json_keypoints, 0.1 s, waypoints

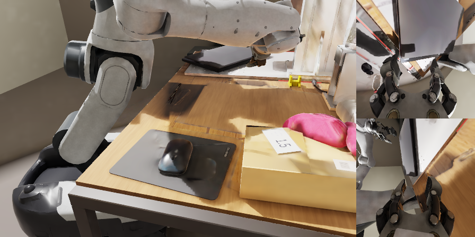R 382 -197 112, 8 89 -46, 21 -46 -86, 52. L 436 261 96, -16 -58 -80, -68 -52 52, 77. Camera 96 -1024 325, 4 89 -46, 100 -6 -4
{"right": {"points": [372.6, -303.4, 166.9, 374.1, -180.3, 143.3, 389.2, -213.6, 81.0]}, "left": {"points": [455.8, 330.9, 191.8, 403.2, 235.8, 121.5, 469.5, 286.1, 71.1]}}

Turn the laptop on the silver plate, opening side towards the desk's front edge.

{"right": {"points": [371.9, -318.2, 162.4, 375.3, -195.2, 138.8, 388.6, -228.8, 76.2]}, "left": {"points": [461.4, 325.0, 165.4, 407.6, 231.6, 93.4, 475.3, 282.0, 43.9]}}
